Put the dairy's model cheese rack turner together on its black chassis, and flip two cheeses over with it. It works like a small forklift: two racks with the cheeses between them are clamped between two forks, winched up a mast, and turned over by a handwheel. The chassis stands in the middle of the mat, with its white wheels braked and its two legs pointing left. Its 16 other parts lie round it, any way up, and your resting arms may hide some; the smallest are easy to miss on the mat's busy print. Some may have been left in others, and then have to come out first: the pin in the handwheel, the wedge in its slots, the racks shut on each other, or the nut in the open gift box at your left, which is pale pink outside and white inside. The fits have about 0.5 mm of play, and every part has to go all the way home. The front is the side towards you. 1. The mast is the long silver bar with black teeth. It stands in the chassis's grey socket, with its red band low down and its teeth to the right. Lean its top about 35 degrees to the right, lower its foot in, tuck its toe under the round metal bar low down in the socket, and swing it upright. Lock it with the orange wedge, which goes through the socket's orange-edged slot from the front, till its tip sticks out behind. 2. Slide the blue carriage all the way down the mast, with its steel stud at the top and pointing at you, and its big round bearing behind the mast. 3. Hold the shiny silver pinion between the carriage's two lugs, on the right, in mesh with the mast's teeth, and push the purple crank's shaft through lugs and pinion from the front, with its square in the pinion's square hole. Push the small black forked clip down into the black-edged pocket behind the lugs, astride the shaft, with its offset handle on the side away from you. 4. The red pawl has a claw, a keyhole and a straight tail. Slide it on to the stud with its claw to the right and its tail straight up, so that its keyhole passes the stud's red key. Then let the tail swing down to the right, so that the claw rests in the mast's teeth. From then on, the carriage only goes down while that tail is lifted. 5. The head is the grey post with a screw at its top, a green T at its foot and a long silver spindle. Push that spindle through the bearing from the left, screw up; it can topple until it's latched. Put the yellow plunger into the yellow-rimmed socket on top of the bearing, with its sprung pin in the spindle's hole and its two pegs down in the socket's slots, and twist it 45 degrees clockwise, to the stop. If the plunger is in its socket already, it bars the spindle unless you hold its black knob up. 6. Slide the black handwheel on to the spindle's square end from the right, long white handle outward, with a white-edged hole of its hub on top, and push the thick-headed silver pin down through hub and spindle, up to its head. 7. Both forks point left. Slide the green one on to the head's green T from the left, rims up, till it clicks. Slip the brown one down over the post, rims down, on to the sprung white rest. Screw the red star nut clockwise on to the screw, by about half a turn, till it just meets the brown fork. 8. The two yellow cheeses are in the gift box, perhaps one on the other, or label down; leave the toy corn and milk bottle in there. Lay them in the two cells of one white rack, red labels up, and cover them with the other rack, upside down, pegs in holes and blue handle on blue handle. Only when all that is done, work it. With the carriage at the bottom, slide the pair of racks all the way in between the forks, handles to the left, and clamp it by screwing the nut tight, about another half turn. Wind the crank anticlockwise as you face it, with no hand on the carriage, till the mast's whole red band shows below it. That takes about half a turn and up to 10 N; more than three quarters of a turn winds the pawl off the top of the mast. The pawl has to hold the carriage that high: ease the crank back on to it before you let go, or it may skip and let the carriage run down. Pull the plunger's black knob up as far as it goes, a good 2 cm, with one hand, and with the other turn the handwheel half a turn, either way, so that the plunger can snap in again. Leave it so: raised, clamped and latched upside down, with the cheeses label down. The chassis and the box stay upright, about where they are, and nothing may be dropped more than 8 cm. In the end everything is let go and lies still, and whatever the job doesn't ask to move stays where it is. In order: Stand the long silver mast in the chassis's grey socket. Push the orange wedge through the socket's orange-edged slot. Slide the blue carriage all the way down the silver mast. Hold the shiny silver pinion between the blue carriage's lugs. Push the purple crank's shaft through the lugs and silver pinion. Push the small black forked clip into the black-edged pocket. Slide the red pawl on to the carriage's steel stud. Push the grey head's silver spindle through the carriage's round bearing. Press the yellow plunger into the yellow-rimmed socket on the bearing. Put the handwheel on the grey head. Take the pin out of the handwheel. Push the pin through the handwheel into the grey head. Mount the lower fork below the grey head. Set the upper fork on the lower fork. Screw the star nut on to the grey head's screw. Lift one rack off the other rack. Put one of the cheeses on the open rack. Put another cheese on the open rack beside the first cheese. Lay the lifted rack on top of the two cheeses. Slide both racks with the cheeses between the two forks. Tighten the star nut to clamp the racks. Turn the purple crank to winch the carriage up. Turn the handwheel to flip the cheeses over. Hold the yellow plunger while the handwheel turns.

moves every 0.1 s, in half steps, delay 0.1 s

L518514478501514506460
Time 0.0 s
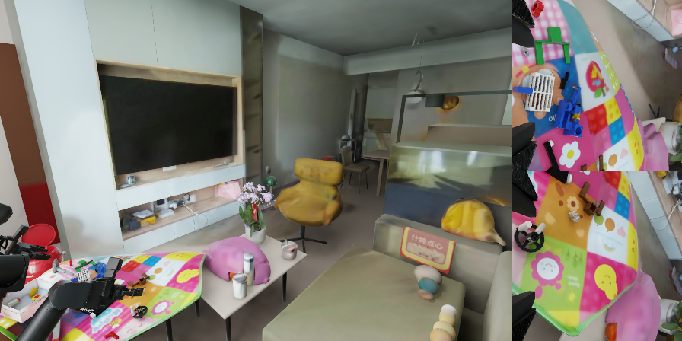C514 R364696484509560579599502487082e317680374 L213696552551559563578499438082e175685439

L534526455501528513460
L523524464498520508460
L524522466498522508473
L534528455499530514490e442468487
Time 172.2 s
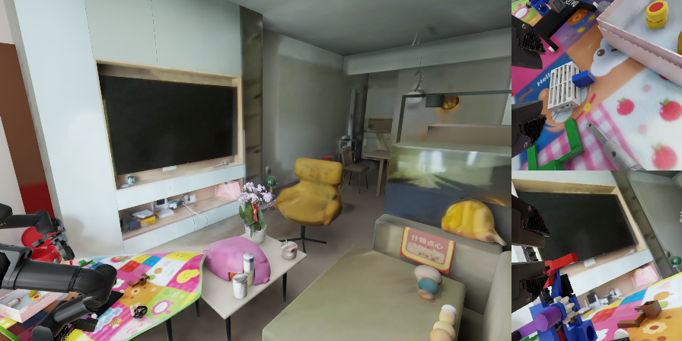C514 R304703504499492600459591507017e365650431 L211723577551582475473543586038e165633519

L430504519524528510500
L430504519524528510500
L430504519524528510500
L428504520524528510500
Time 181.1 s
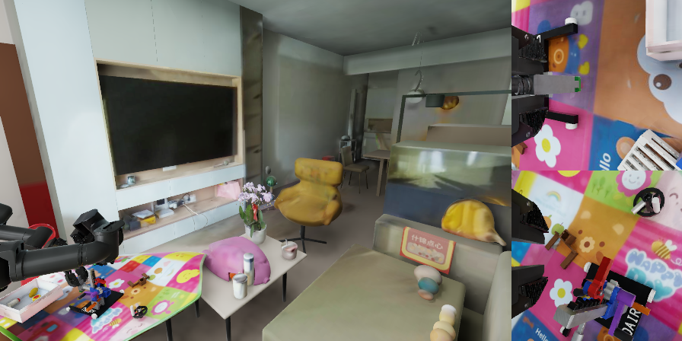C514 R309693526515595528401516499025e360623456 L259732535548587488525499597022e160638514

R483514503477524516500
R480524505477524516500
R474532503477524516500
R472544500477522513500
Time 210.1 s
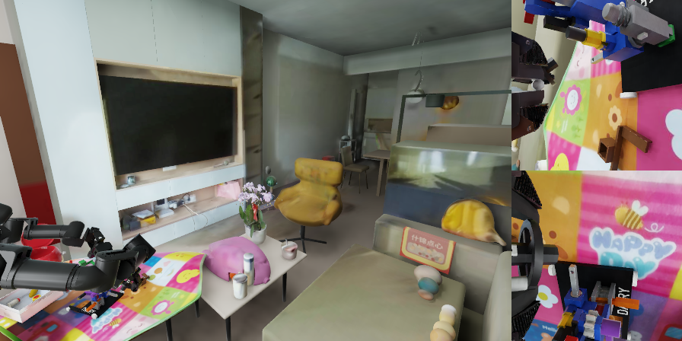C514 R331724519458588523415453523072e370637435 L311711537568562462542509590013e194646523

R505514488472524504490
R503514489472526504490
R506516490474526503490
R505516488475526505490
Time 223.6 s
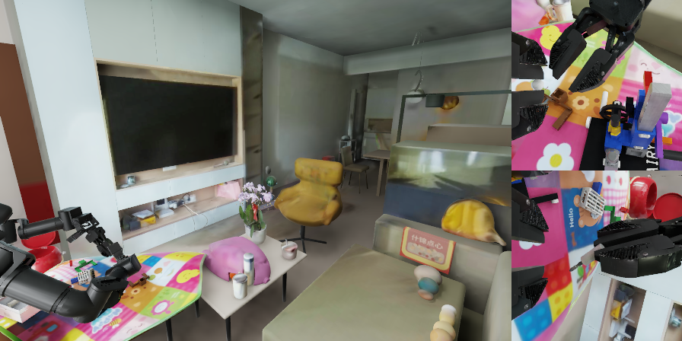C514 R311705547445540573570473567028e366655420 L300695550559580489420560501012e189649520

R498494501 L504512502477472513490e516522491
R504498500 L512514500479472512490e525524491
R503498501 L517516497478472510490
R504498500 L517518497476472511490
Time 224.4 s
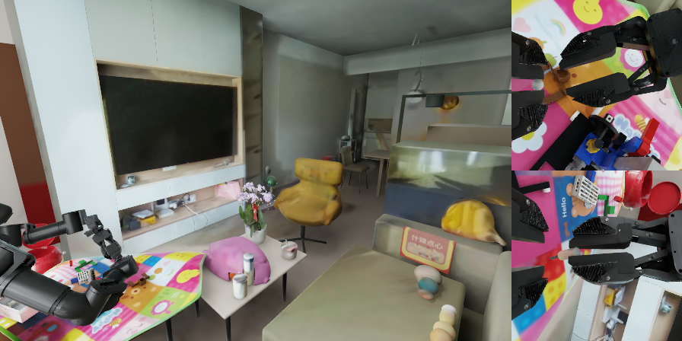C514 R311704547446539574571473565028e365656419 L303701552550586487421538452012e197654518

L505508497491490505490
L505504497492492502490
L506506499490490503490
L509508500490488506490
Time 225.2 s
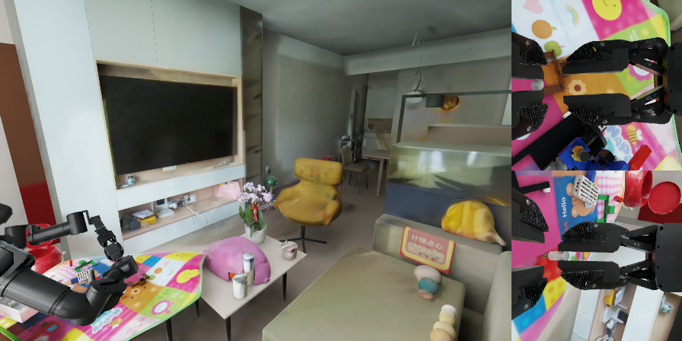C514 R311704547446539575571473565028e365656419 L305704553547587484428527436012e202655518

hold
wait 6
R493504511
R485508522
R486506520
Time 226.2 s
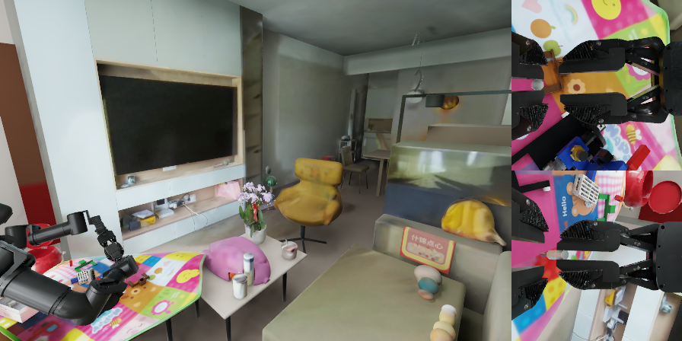C514 R310705550446539575571473565028e365657420 L306704552546587484427527437012e203655518

R490508515
R490510515
R486510512
R492508509
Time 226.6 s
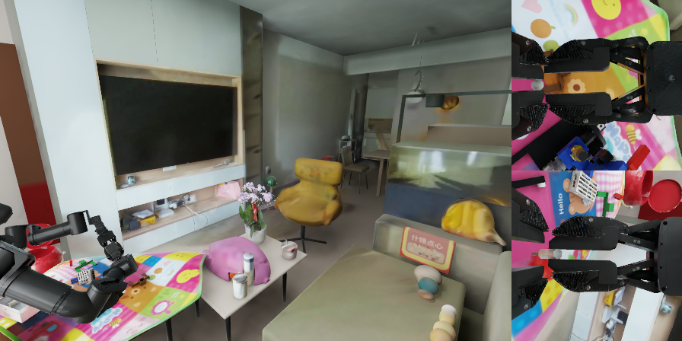C514 R308706552446539575571473565028e363658423 L306704552546587484427527437012e203655518

R492506509
R492506509
R492506509
R492506509
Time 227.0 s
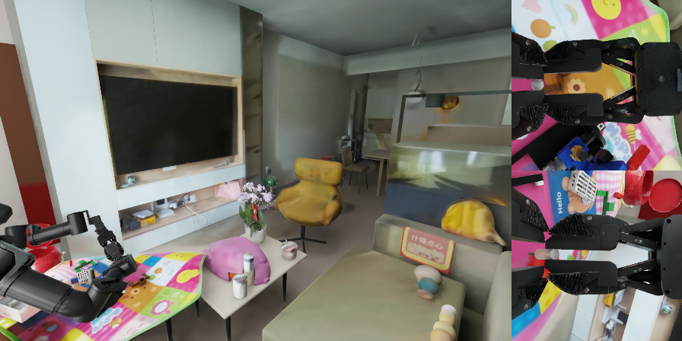C514 R307707554446539575571473565028e362659425 L306704552546587484427527437012e203655518

R492504507
R497504502502500499473
R498504501502500499473
R497504499500498500482
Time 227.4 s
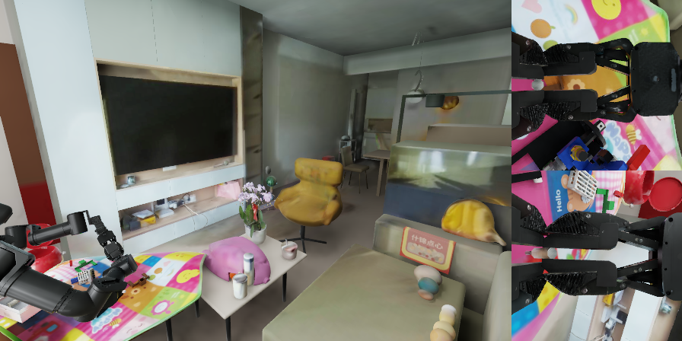C514 R306707555446539575570472565012e361660426 L306704553546587484427527437012e203655518

R500504500498500501489
R500504500498500501489
R500504500500500500489
hold
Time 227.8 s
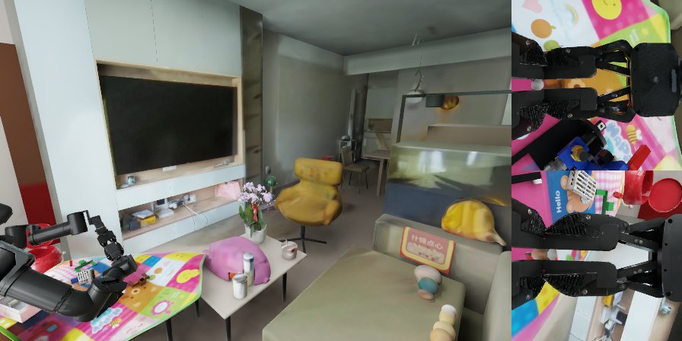C514 R306707555446539575570472565013e361660426 L305704553546587484427527437012e203655518

hold
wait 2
L502500499500500500514
L502500499500500500507
L502500499500500500505
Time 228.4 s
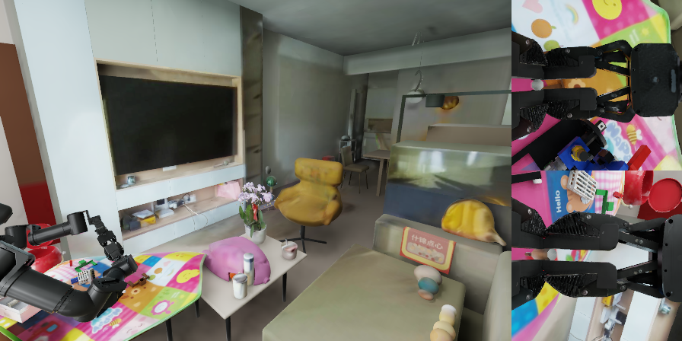C514 R306708555446539575571472565013e361660426 L306704552546587484427527437019e203655518

R496494500
R496494500 L498502504
R497494499 L498502504
L488482507
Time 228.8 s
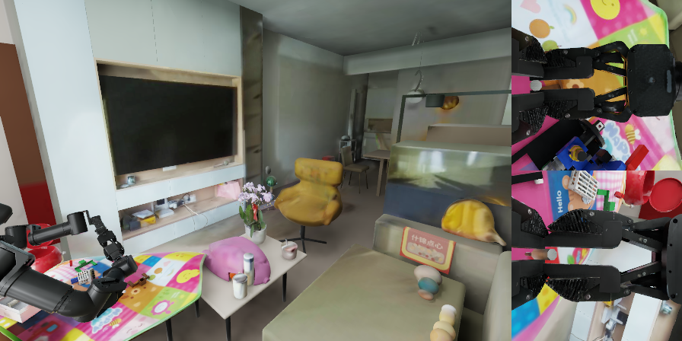C514 R306708555446539575570472565013e361660426 L306704552546587484427527437019e202654518

L478462510
L475448512
L475448512
L484468509
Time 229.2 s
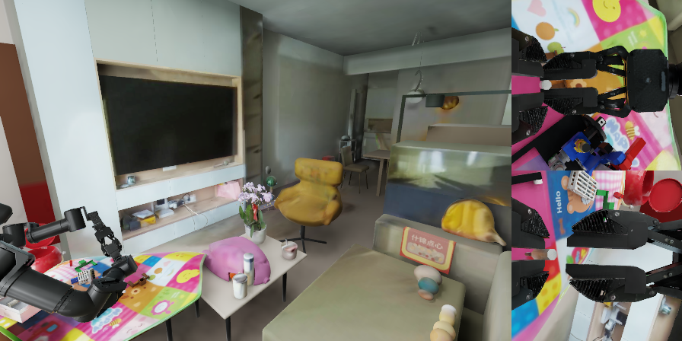C514 R306708555446539575570472565013e361660426 L301696554546587484427526437019e200653519

L496488505
hold
hold
R508510473492492502490 L501530497504500495500
R515520445487484505490 L504558495511502491500
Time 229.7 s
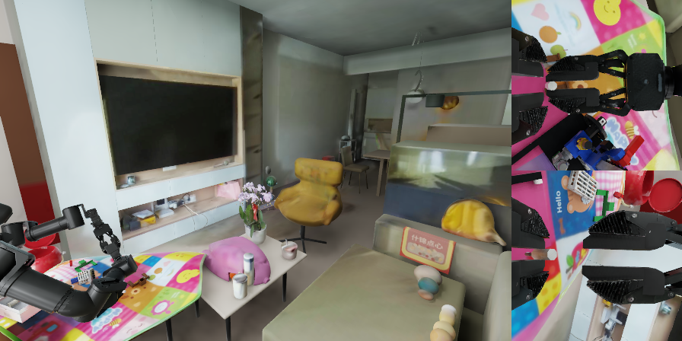C514 R305708552443540572569474568013e362659425 L301695555548587486428530437019e198653519

R524522445487486505490 L501568493512502493500
R521526444483486503490 L501568490512502493500
R521526440482484501490 L505572493513502490500
R520522450485488502490 L501568490510502494500
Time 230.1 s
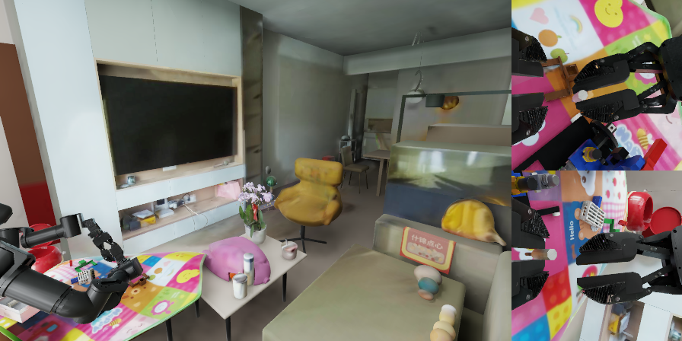C514 R310712540434545560561484578013e365656421 L303709554554584494430541442019e194659515

R517520456487486501490 L500568491510502494500
R513520454487480501490 L503572494513502490500
R518516462488482500490 L498570492510502494500
R517516470491482500490 L498570492510502494500
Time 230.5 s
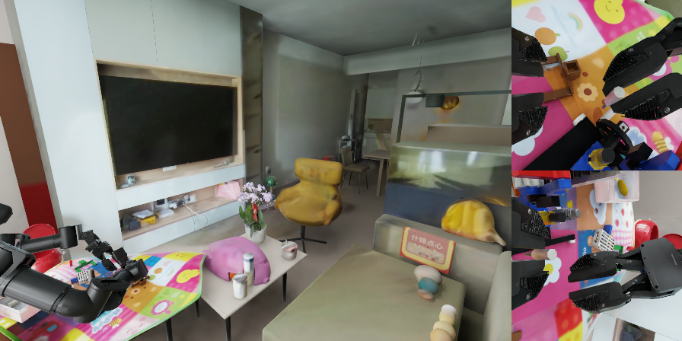C514 R312716531427550547550493586013e366654420 L303722552558581500431549446019e191664511

R513514470492478502490 L504570495513502490500
R510514476492482502490 L500570491510502494500
R509512483494484501490 L500562491510502494500e500526475
R506512485497484502490e485516518 L504552491510502494500e502524476
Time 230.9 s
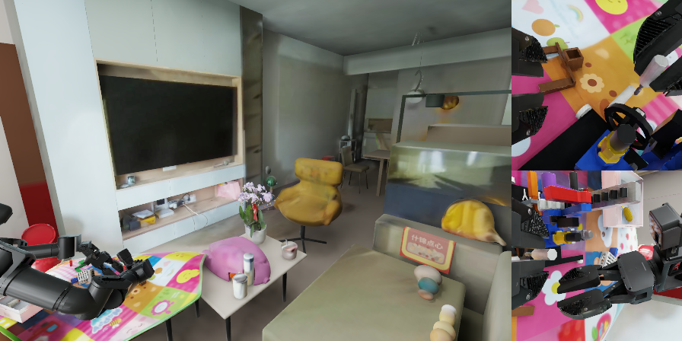C514 R314717525420550533537498593013e365654423 L304734552564577507434559453019e190668507

R503514489497488502490e486516515 L502548492506500494500
R503512494497492502490 L503536494506500494500
R503508494498492501490 L502530495505500497500
R502504496 L502518495
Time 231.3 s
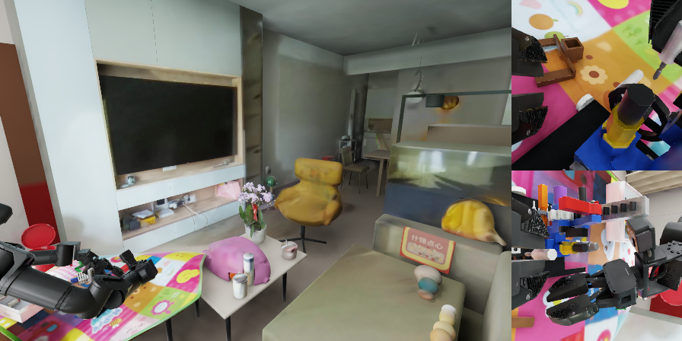C514 R314719523417550526529500596013e363656426 L304742552566574511437563456019e190670504

R501512497 L502508496
R498516497498496501490 L503502498
R494518494
R496518498497496499490
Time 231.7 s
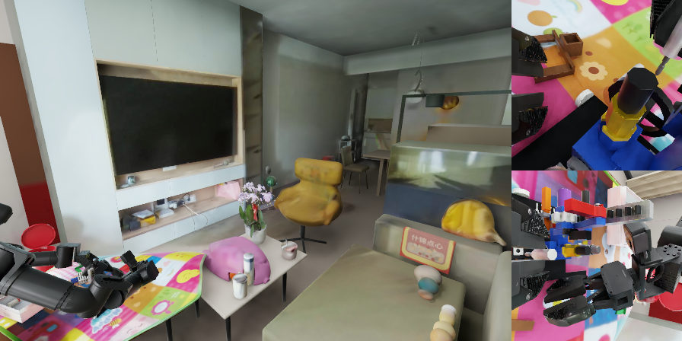C514 R314721522416549524527500596013e362657428 L304743551566574511436563456019e190671504

R498516497
R496512498500496500490
R498512497
R498512497
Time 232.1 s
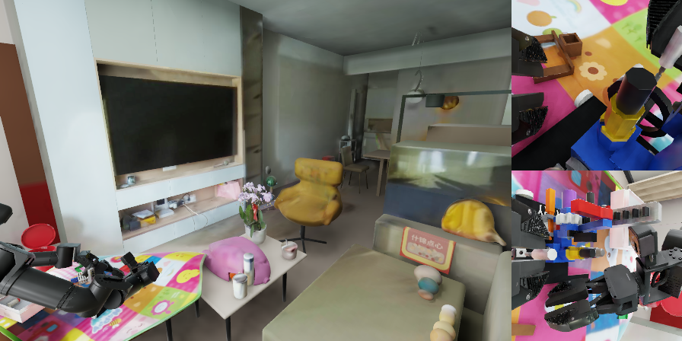C514 R314723522416549522525500597013e361658429 L305743551566574511436563456019e190671504

R498508497
R496506498
R496506498
R496504498
R497504499
hold
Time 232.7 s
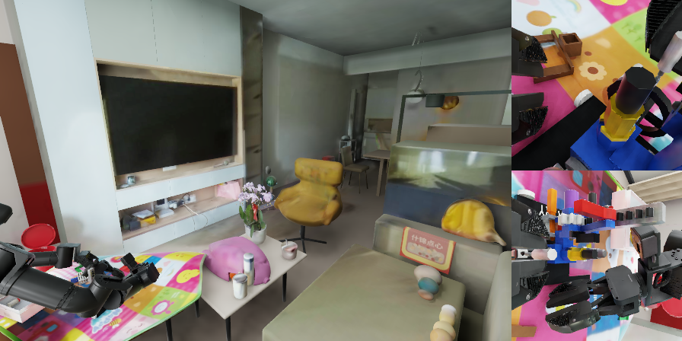C514 R314724522416549521525500597013e361659429 L305743551566574511436563456019e190671504

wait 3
R502502499
R501502497
R501506497
R499510498
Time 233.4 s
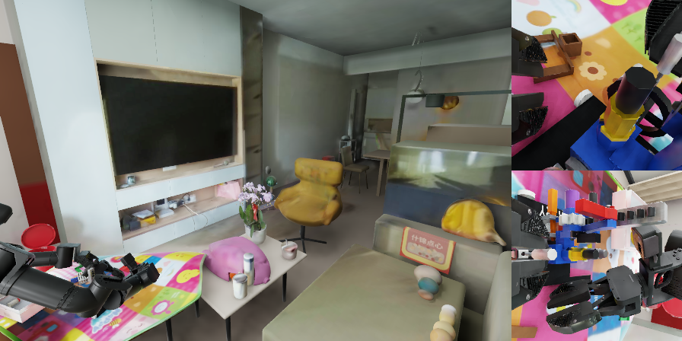C514 R314724521416550521525500597013e360659430 L305743551566574511436563456019e190671504

R500512500
R500512500
R502512499
R499512498
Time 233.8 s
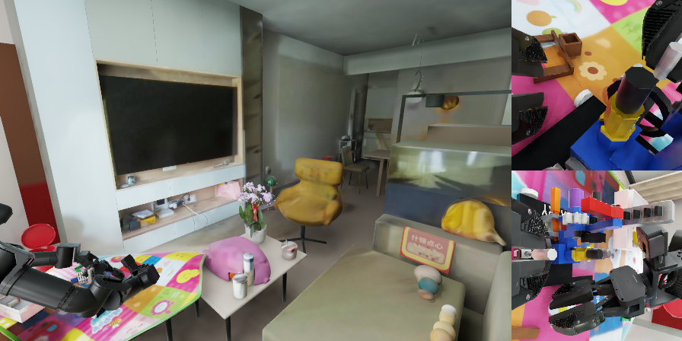C514 R314727522416550521525500597013e359660430 L305743551566574511436563456019e190671504

R499508498
hold
hold
hold
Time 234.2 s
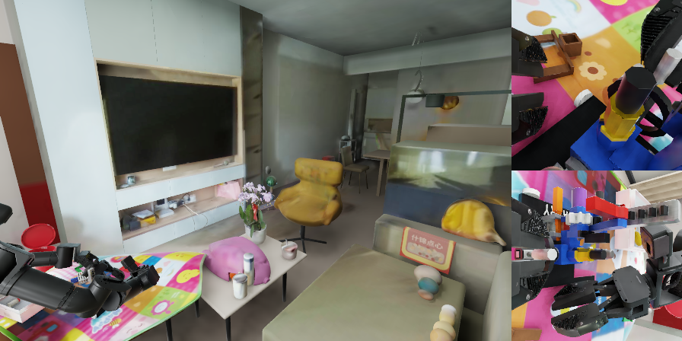C514 R314728521416550521525501597013e359660431 L305743551566574511436563456019e190671504

hold
R500508500
R500514500
R500510500
R500510500
R500510500
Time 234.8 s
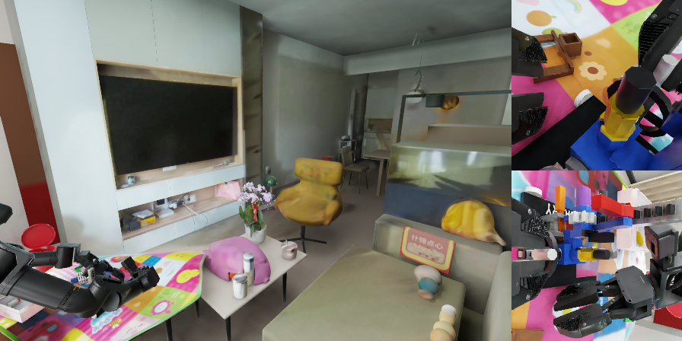C514 R314730522416550521525500597012e358661432 L305743551566574511436563456019e190671504

R499510498
R499510498
R500512500498502501490
R500514500
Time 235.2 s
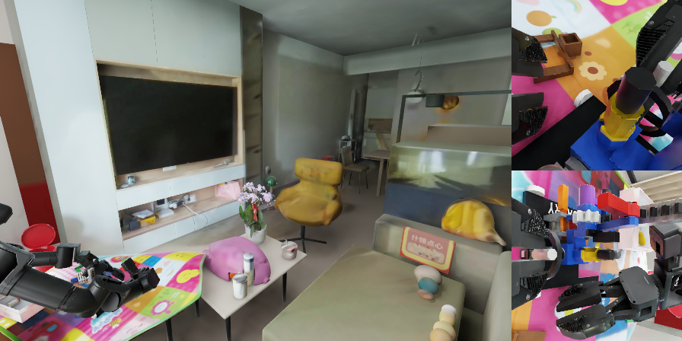C514 R314732522416550522525501597012e357662433 L305743551566574511436563456019e190671504

R500508500
hold
hold
hold
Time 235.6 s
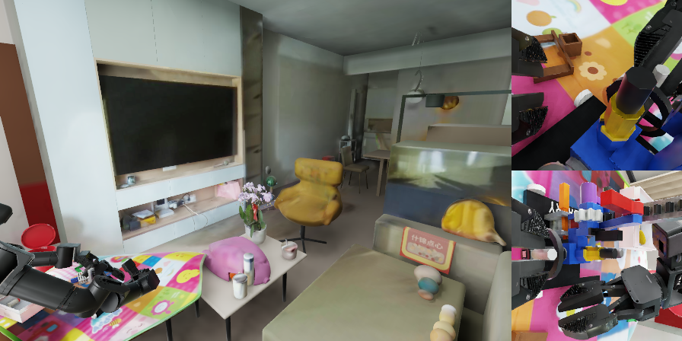C514 R314732522416549522526501597013e356663433 L305743551566574511436563456019e190671504

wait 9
R501502497499500498514
R501502497499500498513
R501502497500500500511
R501496502
R501496502
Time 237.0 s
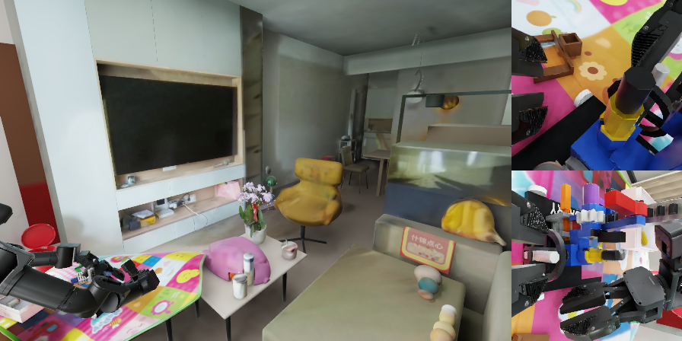C514 R314733521416550521526502597024e356663433 L305743551566574511436563456019e190671504

R501496502
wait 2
R519488496
R533480493
R530482497
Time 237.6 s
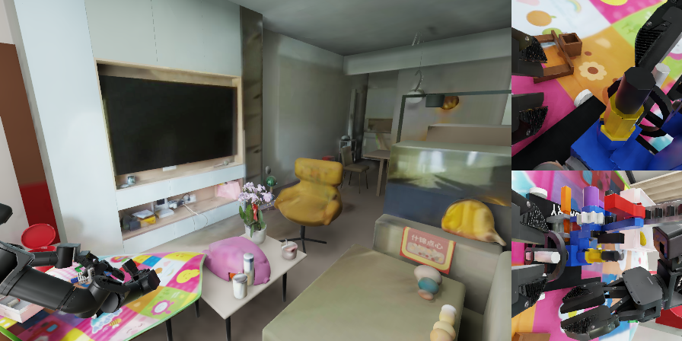C514 R317731520416550522526502597025e357661432 L305743551566574511436563456019e190671504

R529466495
R538448490
R530462497
R505488502
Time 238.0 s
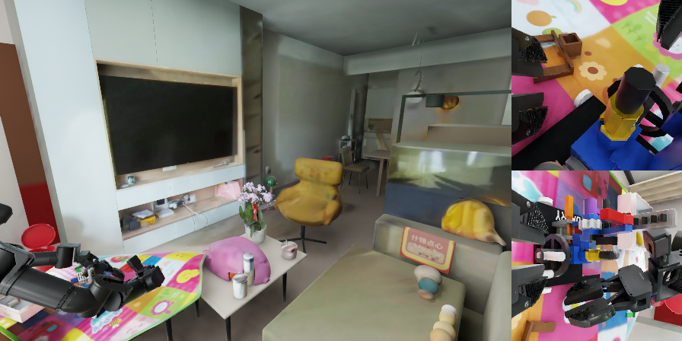C514 R324724519416550522526501596025e361658429 L305743551566574511436563456019e190671504

R493500499
R495502498
R495502498
R495502498
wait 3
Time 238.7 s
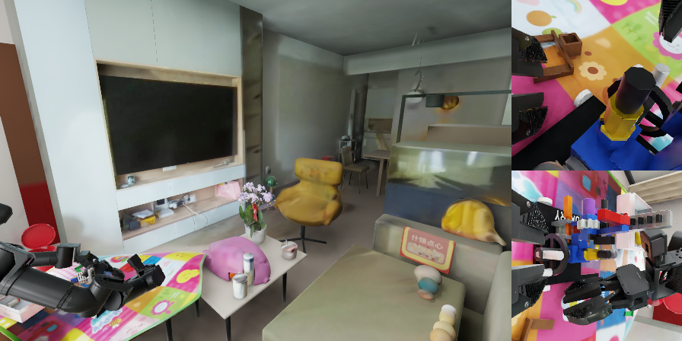C514 R323724519416549522526501597025e361658429 L305743551566574511436563456019e190671504

hold
L471500514501498511500
L445498529502494520500
L434494542504492523500
L463492528502494512500
L462492526502494512500
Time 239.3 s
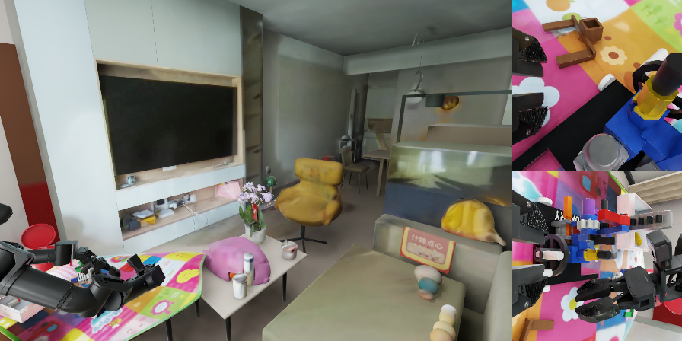C514 R323724519416549522526501597025e361658429 L295743556556582514431555454019e187669505

L444496532502494520500
L432494543504492523500
L460494527503494514500
L462494526502494512500
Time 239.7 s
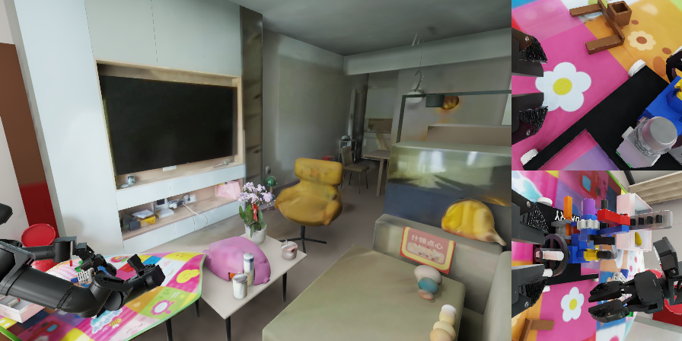C514 R323724519416549522526501597025e361658429 L284743562544588517426546451019e184666507

L446496531502492520500
L432492543504490523500
L462492526502494512500
L462494526502492512500
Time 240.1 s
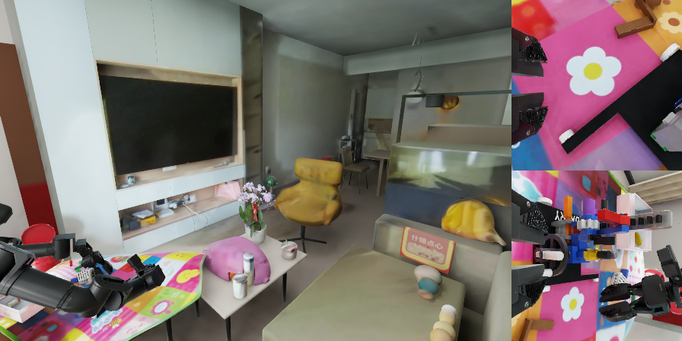C514 R323724519416549522526501597025e361658429 L274742567532593520424538447019e183664509

L444496532502490520500
L433494540504488523500
L458494528503492514500
L461494524502492512529
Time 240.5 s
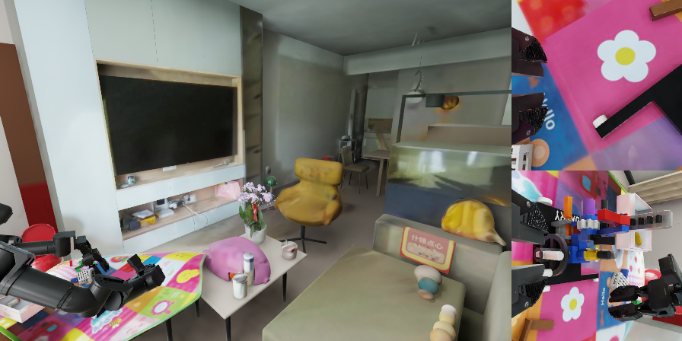C514 R323724519416549522526501597025e361658429 L264742573518596523423529443019e183663510

L443496533504490519529
L431494541503486521522
L457496526502492512509e503500501
L460494527504492511500e504502500
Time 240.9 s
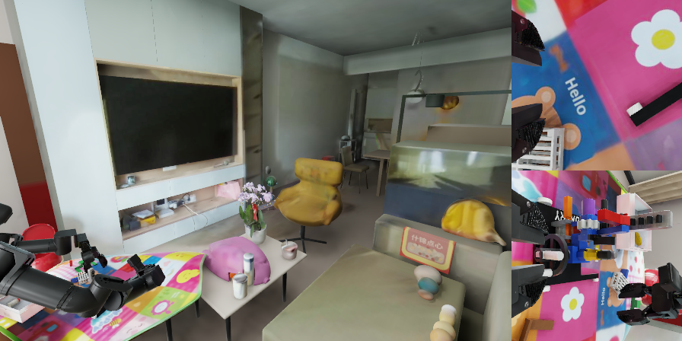C514 R323724519416549522526501597025e361658429 L253741579505596526424521438046e184661511

L447498528503488517500
L435496535502484520500
L463494523502490512500
L464494525504490511500
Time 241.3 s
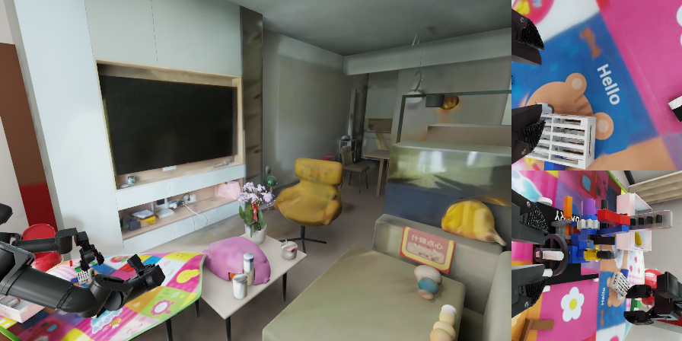C514 R323724519416549522526501597025e361658429 L243741584492596527428513432047e185661512

L448496530504486516500
L434494537504484519500
L463494523501490511500
L461494524503490510500
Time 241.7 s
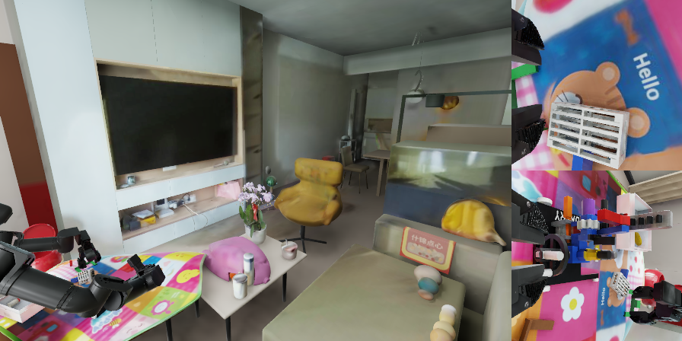C514 R323724519416549522526501597025e361658429 L232741589480594528433507426047e187659513

L446494531504486516500
L437494536504482516500
L464494522503488510500
L470494519502492508500
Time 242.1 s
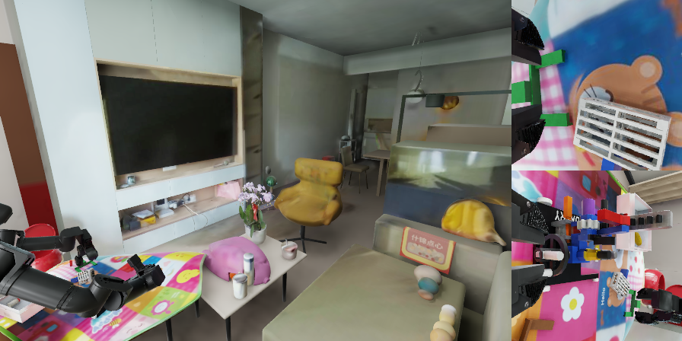C514 R323724519416549522526501597025e361658429 L222740595468591527440503420047e190658515

L470496519502492508500
L470494519503490510500
L478494515502492508500
L484496512502494503500
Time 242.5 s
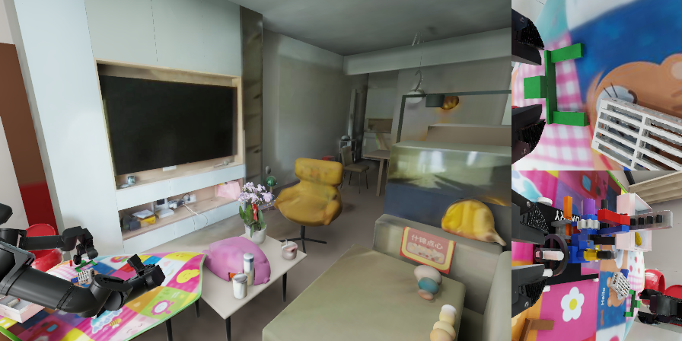C514 R323724519416549522526501597025e361658429 L217740598462588527445501417047e192658516

L483496510502496503500
L487496510502496503500
L491496508
L491496508501498502500
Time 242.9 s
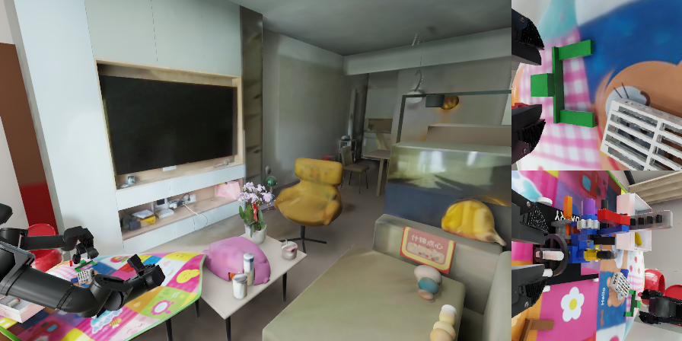C514 R323724519416549522526501597025e361658429 L214740599459587526447500415047e194657516

L489496509502496503500
L489496509
L497496506
L496496505
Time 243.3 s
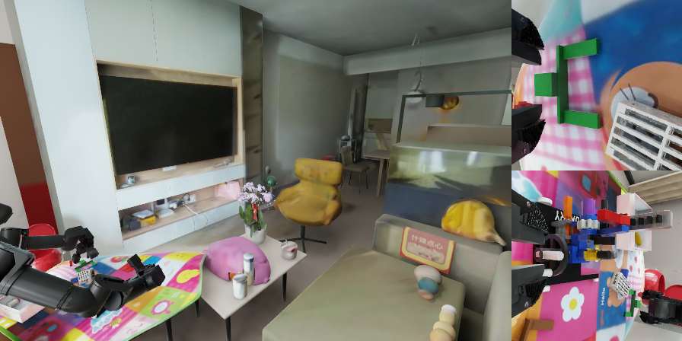C514 R323724519416549522526501597025e361658429 L212740600457587526448500415047e195657516

L498496504
L498496504
L498496504
L498496504
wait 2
